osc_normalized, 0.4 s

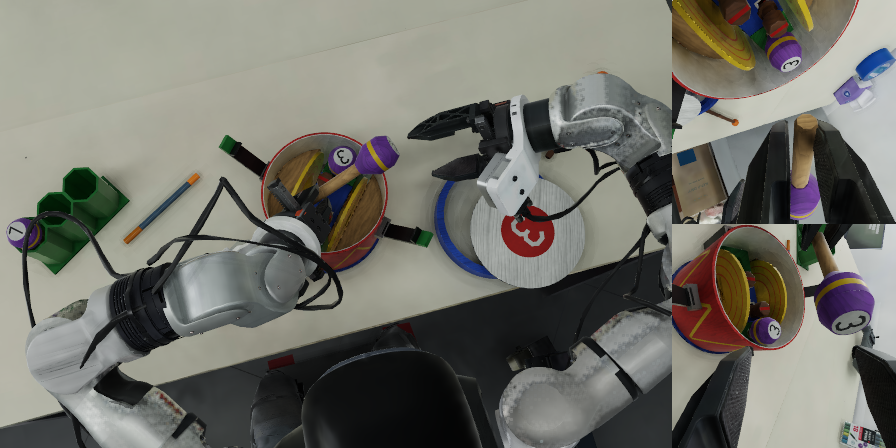R 290 -124 225, 16 84 -53, 53 37 76, 55. L 279 4 200, 59 -44 -67, 80 40 44, 12. Camera 86 30 932, 21 -5 -98, -24 -97 0

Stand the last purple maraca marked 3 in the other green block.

[0.000, 0.000, 0.000, 0.000, 0.000, 0.000, -0.38, -0.004, -0.060, -0.048, 0.110, -0.019, -0.015, 1.00]
